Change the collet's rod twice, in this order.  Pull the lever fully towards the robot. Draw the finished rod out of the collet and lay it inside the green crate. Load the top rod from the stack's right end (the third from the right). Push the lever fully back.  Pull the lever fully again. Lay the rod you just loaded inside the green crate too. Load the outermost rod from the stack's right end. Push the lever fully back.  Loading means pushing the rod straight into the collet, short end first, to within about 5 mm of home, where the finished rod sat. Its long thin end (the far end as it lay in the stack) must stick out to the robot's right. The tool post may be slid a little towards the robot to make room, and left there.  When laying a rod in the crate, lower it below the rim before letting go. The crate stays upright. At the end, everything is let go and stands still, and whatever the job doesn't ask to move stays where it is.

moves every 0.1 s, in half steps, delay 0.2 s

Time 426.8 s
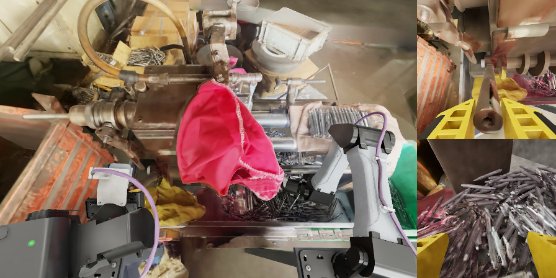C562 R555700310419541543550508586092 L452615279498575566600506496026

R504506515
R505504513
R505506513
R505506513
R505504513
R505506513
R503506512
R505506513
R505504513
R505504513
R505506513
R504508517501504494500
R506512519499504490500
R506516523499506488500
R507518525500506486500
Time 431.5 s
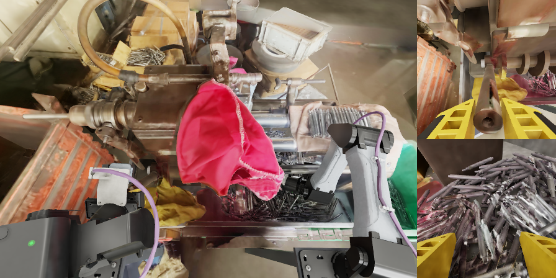C562 R557703312426549545555507583073 L452615279498575566600506496026

R510504517503504494500
R510504517503504494500
R510504515503504494500
R510504517503504494500
R510506517503504494500
R510506517503504494500
R506504519505502494522
R498504518505500494522
R494504515505498494511
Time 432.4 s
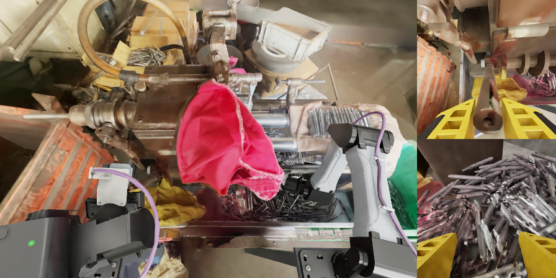C562 R557703312426549545555507583082 L452615279498575566600506496026

R492504515505498494500
R492506515505498492500
R496506516503500492500
R502508518503502490500
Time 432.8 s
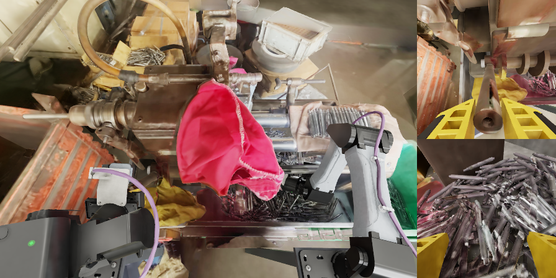C562 R556703312425549544554507584093 L452615279498575566600506496026

R506508519503504490500
R506510521503504490500
R506508521503504490500
R506508519503504492500
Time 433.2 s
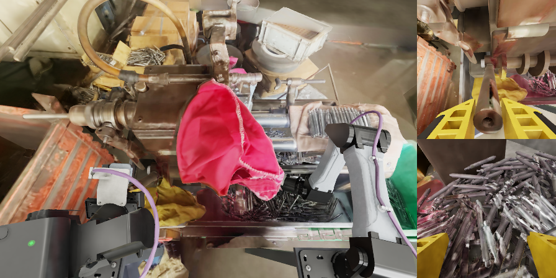C562 R556704312426551544554506584093 L452615279498575566600506496026

R504506519503504492500
R504506519503504492500
R504506519503504492500
R506506519503504492500
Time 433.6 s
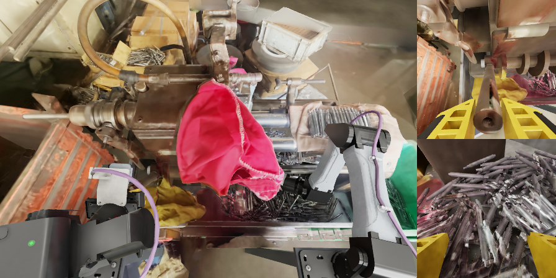C562 R556704312426551544554506584093 L452615279498575566600506496026

R506506519503504492500
R506506515503504494500
R506506515503504494500
R506506515503504494500
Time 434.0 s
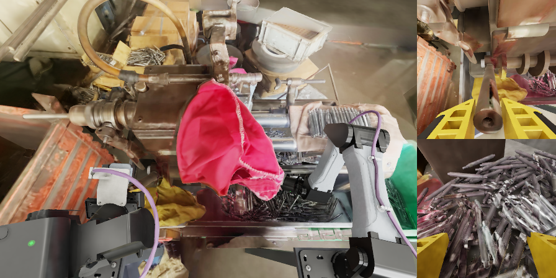C562 R556704312426551544554506584093 L452615279498575566600506496026

R504506515503502494500
R505506513503502494500
R505506513501502494500
R505506513501502494500
R505506513501502494500
R505506513501502494500
R505506513501502494500
R505506511501502494500
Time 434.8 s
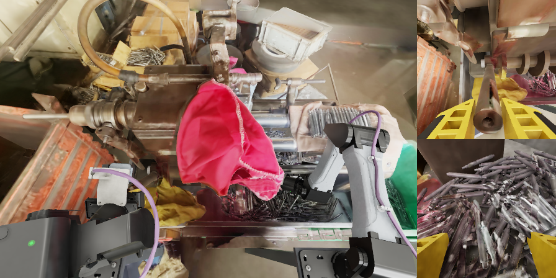C562 R556704313427551544555505584093 L452615279498575566600506496026

R507506511
R507504509
R507504509
R507504509
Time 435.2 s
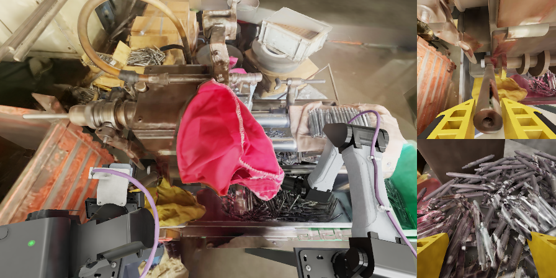C562 R556704313427552544554505584093 L452615279498575566600506496026

R507504509
R507504509
R507504509
R505502507
R505502507
R505502507
R505502507
R505502507
R505502507
R505502507
R505502507
R505502507
R505502507
R507502507500504498495
R509502507500504498495
R509502507500504498495
R509502505498504500495
R508502503498504500495
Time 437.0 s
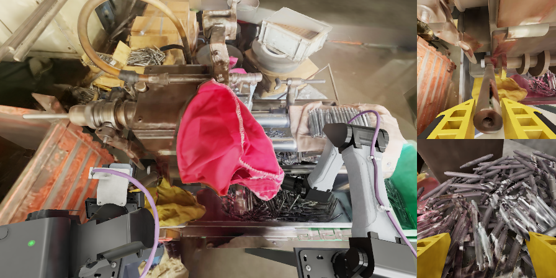C562 R556705314428552545555503584087 L452615279498575566600506496026

R506500503498504502495
R504500502500502502495
R504500500498502502495
R502500500498502504495
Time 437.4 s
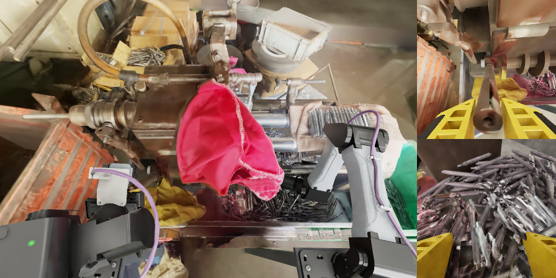C562 R557705315429553546555502583080 L452615279498575566600506496026

R502500498498502504495
R500500498498502504495
hold
R500498496495500506500
